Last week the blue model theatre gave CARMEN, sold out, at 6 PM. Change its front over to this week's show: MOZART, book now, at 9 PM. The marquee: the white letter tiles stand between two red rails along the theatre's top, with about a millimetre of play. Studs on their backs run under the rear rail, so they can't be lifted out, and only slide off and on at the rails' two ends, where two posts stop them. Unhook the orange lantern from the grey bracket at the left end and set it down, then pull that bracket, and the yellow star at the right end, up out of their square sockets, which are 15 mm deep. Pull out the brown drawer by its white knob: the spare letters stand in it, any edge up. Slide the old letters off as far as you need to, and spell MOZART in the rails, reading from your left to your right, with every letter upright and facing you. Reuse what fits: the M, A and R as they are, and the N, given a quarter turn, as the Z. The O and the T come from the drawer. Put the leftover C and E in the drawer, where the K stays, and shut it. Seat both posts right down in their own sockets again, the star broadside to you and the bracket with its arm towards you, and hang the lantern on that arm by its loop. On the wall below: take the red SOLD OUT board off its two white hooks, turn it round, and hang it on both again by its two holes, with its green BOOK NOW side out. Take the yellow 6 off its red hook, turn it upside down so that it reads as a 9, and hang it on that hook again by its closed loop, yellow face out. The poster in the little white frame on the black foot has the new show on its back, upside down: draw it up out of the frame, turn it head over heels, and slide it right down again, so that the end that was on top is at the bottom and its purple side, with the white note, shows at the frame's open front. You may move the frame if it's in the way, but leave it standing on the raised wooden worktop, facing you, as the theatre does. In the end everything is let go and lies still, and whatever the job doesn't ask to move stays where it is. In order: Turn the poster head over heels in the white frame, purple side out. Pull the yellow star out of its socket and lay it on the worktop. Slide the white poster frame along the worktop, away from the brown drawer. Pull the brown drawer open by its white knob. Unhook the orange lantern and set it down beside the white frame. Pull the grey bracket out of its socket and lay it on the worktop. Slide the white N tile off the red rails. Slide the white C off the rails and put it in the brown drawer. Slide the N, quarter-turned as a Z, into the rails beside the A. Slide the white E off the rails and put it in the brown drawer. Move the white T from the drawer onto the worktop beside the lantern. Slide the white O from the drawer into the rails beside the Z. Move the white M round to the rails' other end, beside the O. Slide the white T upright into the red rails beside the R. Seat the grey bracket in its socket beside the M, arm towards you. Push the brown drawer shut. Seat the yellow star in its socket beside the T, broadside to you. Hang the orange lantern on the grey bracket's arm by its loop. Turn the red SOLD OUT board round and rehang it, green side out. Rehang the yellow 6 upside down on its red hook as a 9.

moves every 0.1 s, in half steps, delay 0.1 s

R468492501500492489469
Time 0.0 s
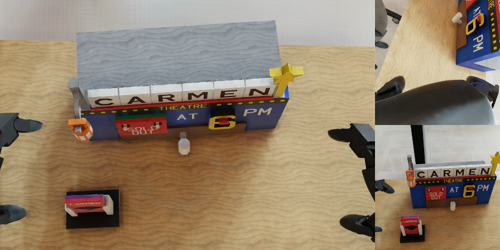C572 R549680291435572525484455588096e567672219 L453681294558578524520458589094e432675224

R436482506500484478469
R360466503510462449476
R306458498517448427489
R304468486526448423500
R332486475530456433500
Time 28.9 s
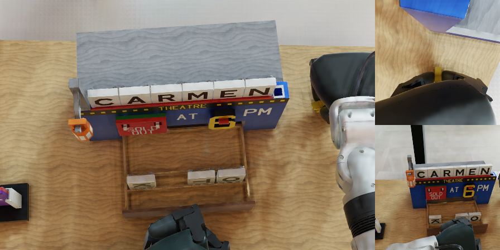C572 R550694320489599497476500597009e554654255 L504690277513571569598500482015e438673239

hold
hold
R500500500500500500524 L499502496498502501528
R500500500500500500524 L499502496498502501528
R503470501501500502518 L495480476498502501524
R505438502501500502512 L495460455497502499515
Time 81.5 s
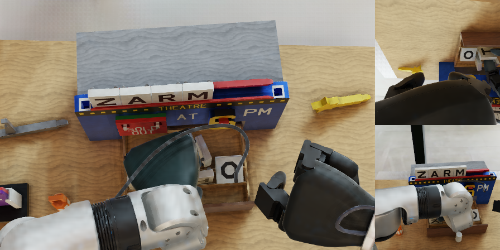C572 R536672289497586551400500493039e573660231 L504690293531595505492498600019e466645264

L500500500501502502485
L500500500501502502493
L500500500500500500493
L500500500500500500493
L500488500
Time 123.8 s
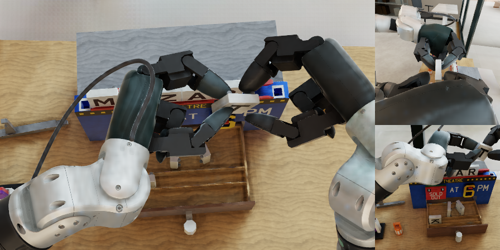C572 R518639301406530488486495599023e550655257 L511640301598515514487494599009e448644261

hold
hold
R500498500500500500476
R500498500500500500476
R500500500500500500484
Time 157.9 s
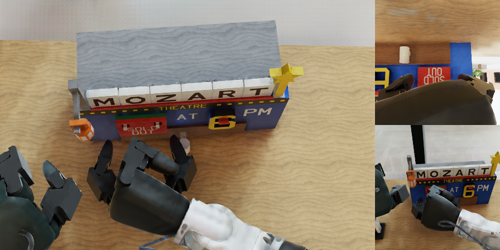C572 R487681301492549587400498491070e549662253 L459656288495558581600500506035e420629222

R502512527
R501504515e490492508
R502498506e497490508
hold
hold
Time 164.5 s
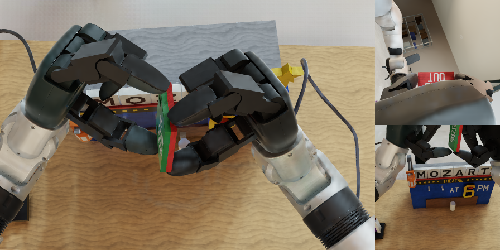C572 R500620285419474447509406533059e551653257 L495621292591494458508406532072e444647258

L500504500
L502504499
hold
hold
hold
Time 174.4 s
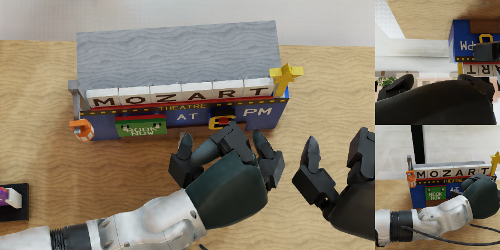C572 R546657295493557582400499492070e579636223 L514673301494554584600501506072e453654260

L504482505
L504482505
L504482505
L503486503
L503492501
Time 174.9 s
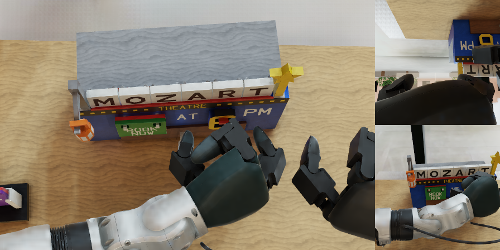C572 R546657295493557582400499492070e579636223 L514671301494554584600501507072e453654260

L503494501
hold
hold
hold
hold
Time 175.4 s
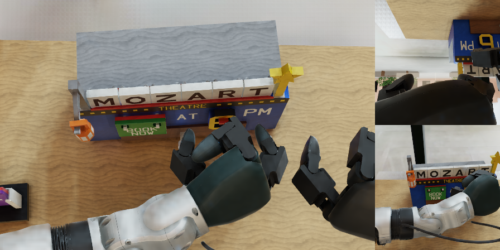C572 R546657295493557582400499492070e579636223 L515670301495553585600500506072e453654261

L499508513500500500480
L497516527500500500480
L497522536500500500485
L495528536498500501493
L496522523
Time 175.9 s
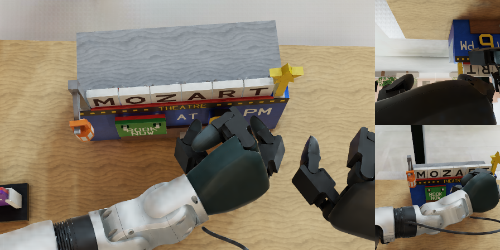C572 R546657295493557582400499492070e579636223 L515672306495552585600499506057e454654261

L495514510
L498506501
L499506498
L497506499
L499506498
L500504500
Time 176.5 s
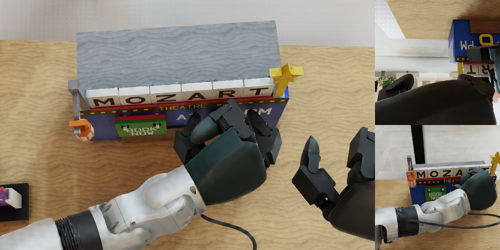C572 R546657295493557582400499492070e579636223 L514674308495553585600499506056e455655261

hold
hold
hold
hold
L500500500500500500469
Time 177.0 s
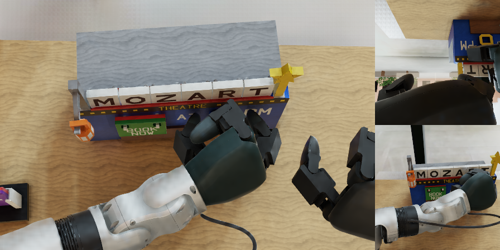C572 R546657295493557582400499492070e579636223 L514674308495553584600499506056e455655261

L500500500500500500469
L500500500500500500477
L500500500500500500490
hold
hold
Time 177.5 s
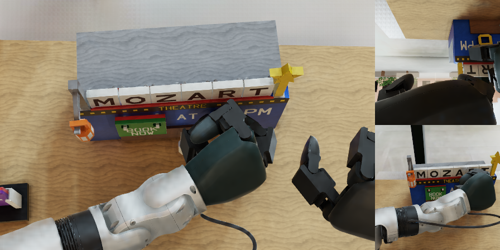C572 R546657295493557582400499492070e579636223 L514674308495553584600499506030e455655261

R500500500500500500480 L500492500
R500500500500500500480 L499484498
R500500500500500500485 L501486491
R500500500500500500493 L502488484
L505494462
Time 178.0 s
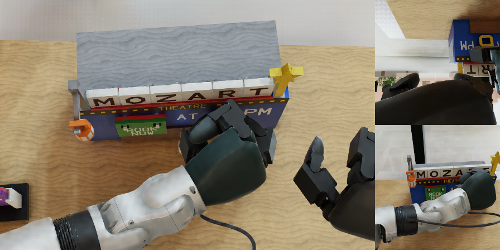C572 R546657295493557582400499492055e579636223 L514673307495554584600499506030e455655261

L504496443
R488494496501498513500 L502492433508506482500
R476490494501496525500 L500486434512510463500
R457480489504490548500 L487462445517514433500
R443472486505488562500 L479440452524520412500
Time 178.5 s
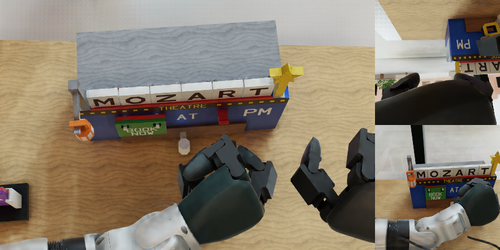C572 R544656294487556582401490491055e579638224 L514673296504553584599486504030e450659257

R423460478506484588500 L465418466526516406500
R407450471507482607500 L462406474527512410500
R412448472506484605500 L459404482523508416500
R425450473504486593500 L454408486520506417500
R436456473503486580500 L452410486518504420500
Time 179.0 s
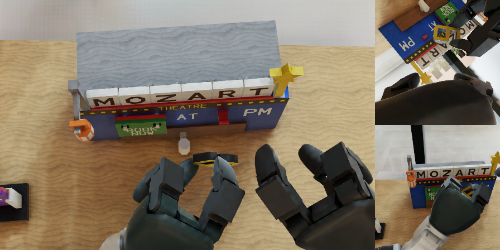C572 R526649289447530580431431481055e576652227 L506658290538525589570430489030e444669248

R439460470502486577500 L454412486517504421500
R439464470500486573500 L458420486515504423500
R440464467500486573500 L461426487514504424500
R450470470501488558500 L470446488510504438500
R458474473502488544500 L479462489507504452500
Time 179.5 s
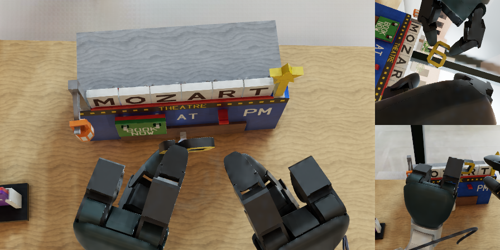C572 R514641285434494575483404478055e566669232 L497640288544490589520404479029e448675245

R470480477504492526500e457534506 L487480490506502470500
R476484482503492520500e465526503 L494488490503502480500
R485490484504496509500 L499496492501502491500
R489492489503496503500 L502498493
R492496490 L504500494e505508492
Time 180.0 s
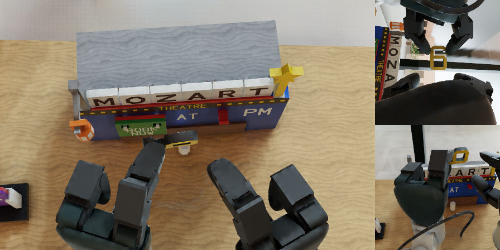C572 R510638283434482573502403477055e557676233 L494636287540478589501403476029e452678244

R491496488 L506502493e505508492
R491496488 L505500492
R491496488 L508500493
R493498492 L506502493
R494498496 L504500494
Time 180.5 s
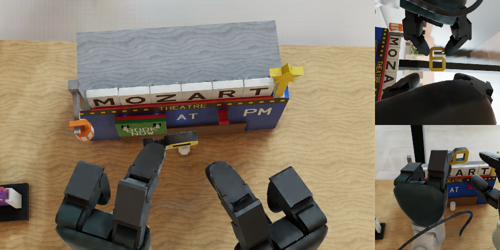C572 R509637282434481572502403477055e557676233 L494636287540479589501403476029e453678243

L503500497
hold
hold
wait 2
R485494512494500496500
R473490525489500494500
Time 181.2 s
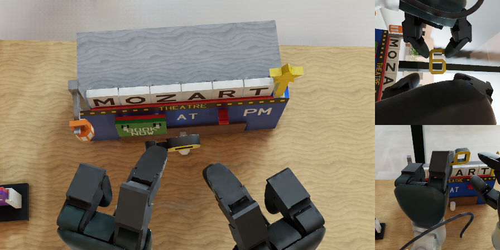C572 R508637282433481572502403477055e556676234 L494636286541478588501403476029e453678243

R468490534489502494500
R469498538492502495500
R482504526
R492506514
R500506504
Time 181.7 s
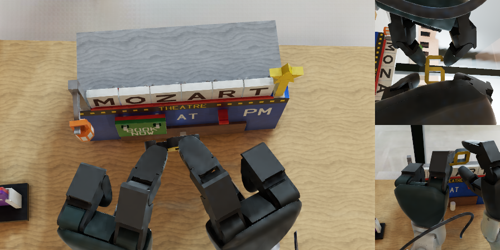C572 R502635287432486572500402481055e552675240 L494636287541479589501403476029e453678243

hold
hold
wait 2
R501502502500500500470
R501500502500500500470
R501500502500500500477
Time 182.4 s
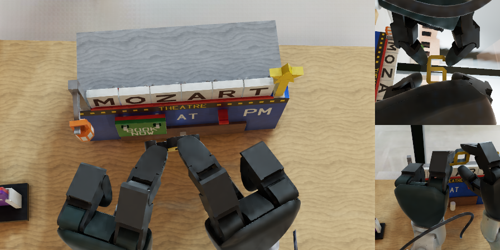C572 R502635287432487572499402482041e552675240 L494636287541479589501403476029e453678243

R500498500501500502490
R500498500503500501495
R500498500503500501495
R500498500500500500495
R500498500500500500505
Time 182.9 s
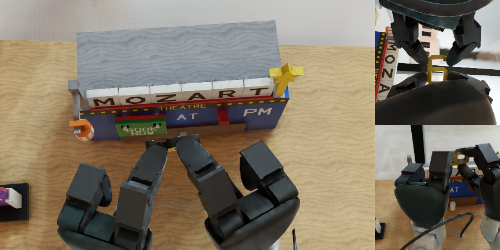C572 R502636287432487572499402482032e552675240 L494636287541478589501403476029e453678243

hold
L500500500500500500527
L500500500500500500527
L487506473500500500520
L475514447500500500514
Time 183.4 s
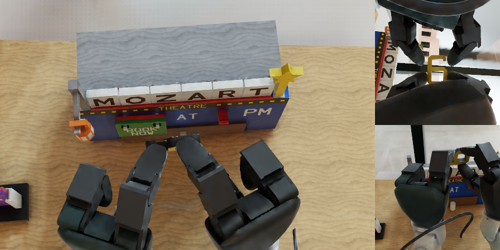C572 R502635287432487572499402482032e552675240 L494636286541479589501403477040e451678242

L467514442505502513510
L466510455510504526507
R501512504501502487500 L461516483508502555506
R505522507501506474500 L456520504507502574505
R508542510500508451500 L447528525496496589505
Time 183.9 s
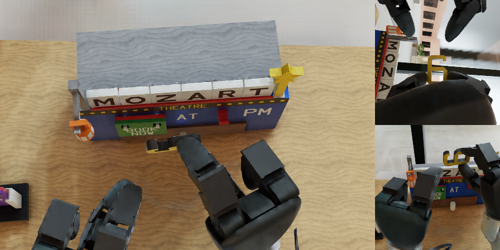C572 R503636288432489573496402482032e554674240 L486641279545486588525407473047e437674234

R509556512499510436500 L443534531487492593505
R519582510500512410500 L446534532477488584505
R527600509500512395500 L448532531474486577500
R531602507500512395500 L449528528471484569500
R528592506500508406500 L444528528469482570500
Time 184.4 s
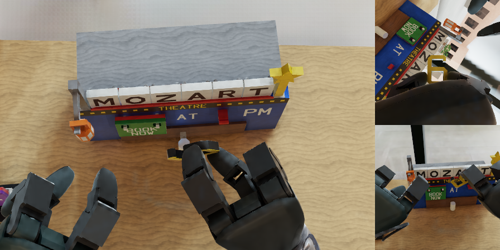C572 R507652290444528578439422485032e566664237 L475649284536527589580441486047e420649228

R525580510499508415500 L440528523471482569500
R527574513500510416500 L436526518471484569500
R524568523499510421500 L440520512477486558500
R522562530500510423500 L447514508483488550500
R519550538500510438500 L461506504491490531500
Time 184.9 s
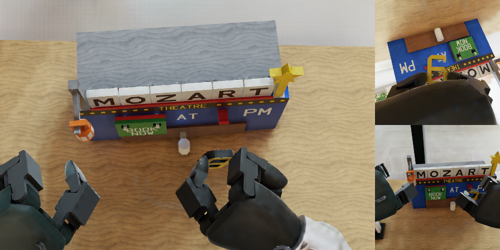C572 R512667293476554581404474488032e571654237 L464656287505556583599487502047e419633223

R516538541500510451500 L472498504498492522500
R511526541499506475500 L482494505502494510500
R507516540501504491500 L490490506504496505500
R509508529e490514506 L492488507
R506500517 L492488507
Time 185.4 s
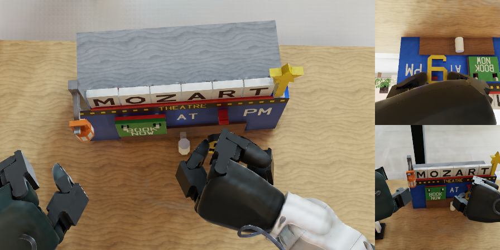C572 R513674299492558581400499491032e569653242 L460657287496559580600499505047e420631222

R508494510 L492488507
R507494508 L493492505
R507496506 L497494503
R507496506 L498496501
R506498504
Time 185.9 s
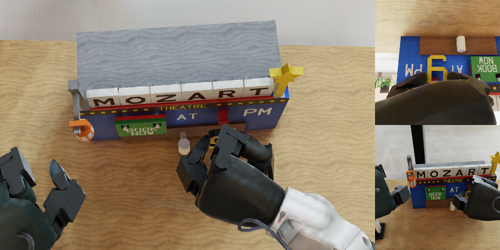C572 R513674301493557582400499492032e568654243 L459656288495558581600500506048e420630221

R503498503
hold
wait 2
R502500506496500500500
R502500510
R501498515
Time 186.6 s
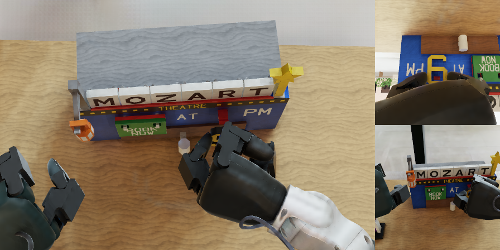C572 R514674302494558582400500492032e568654243 L459656288495557582600500506048e420630221

R498496516
R496496512
R496498512
R497496514
R497496514
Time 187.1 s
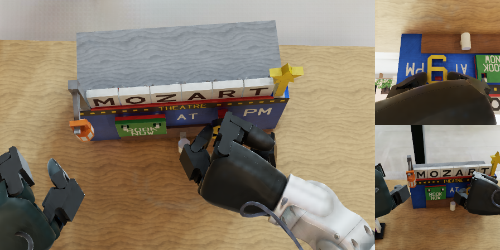C572 R514674304494558581400500492032e567654244 L459656288495558582600500506048e420630221

R497496514
R495496515
R496496512
R497502508
R497508503
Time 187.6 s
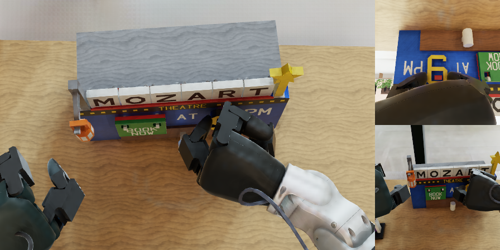C572 R514674307494558581400500493032e565654246 L459656288495558582600500506048e420630221

R496510501
R498514501
R498510501
R497506499
R499506498
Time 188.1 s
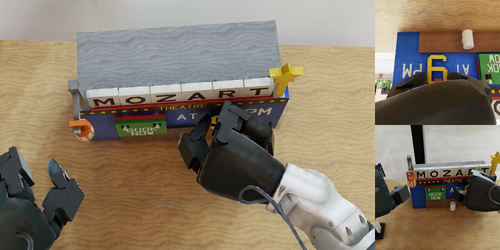C572 R514675308493558581400499492032e565655246 L459656288495558582600500506048e420630221

R499506498
R499506498
R499506496
R499506498
R499506498
R499506498
R499506498
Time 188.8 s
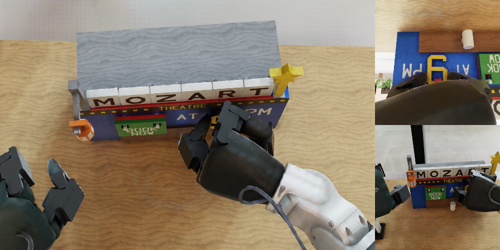C572 R514675308493558581400499492032e565655246 L459656288495558582600500506048e420630221

R499506498
R499504498
R499504498
R499504498
R499504498
R499504498
hold
R499502498497500499524
R499502498497500499524
R500488478498500501517
R502452467507502506512
R530408439502496506509
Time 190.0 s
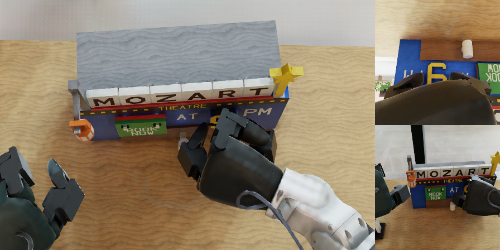C572 R514678305495561579400501492043e566653244 L459656288495558582600500506048e420630221

R555374421495490504507
R584364435493492503506
R587368458494494507505
R585384476498500507505
R583394481500504506500
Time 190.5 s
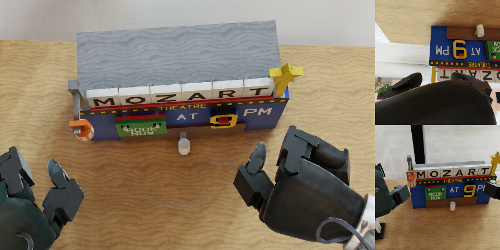C572 R531655293495564576400503490046e577635229 L459656288495558582600500506048e420630221

R552428484500504506500
R525454488502504506500
R506476493502502506500
R504482499506502504500
R503486503506500504500
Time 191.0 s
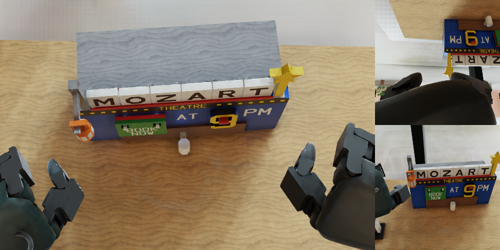C572 R540645290495566575400501492046e577627221 L459656288495558582600500506048e420630221

R504486505505502502500
R504486505
R507488506
R504488505
R503490503
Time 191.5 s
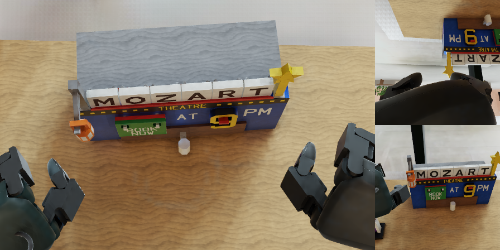C572 R540644290494565575400501492046e577627221 L459656288495558582600500506048e420630221

R501494502
hold
hold
hold
hold
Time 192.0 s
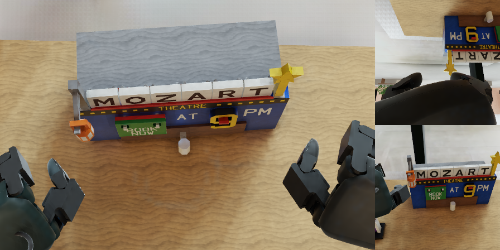C572 R540643290495564576400500493046e577627221 L459656288495558582600500506048e420630221

hold
hold
hold
hold
hold
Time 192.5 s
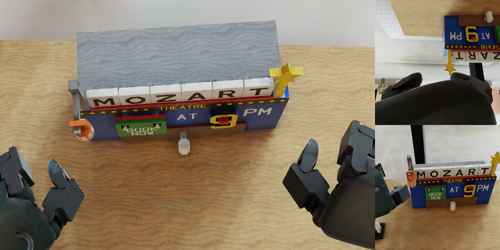C572 R540643290495564576400500493046e577627221 L459656288495558582600500506048e420630221

hold
hold
hold
hold
hold
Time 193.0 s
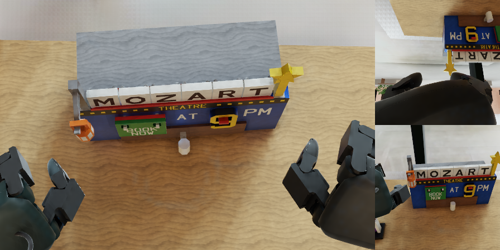C572 R540643290495564576400500493046e577627221 L459656288495558582600500506048e420630221

done
